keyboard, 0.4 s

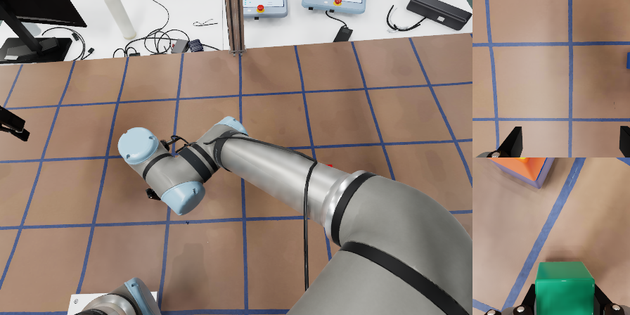R -224 756 236, 1 100 -1, 88 0 48, 49. L -541 478 279, -1 100 0, 100 1 3, 88. Camera 808, -5 91 42, 100 6 0

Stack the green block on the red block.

R> r13 x40
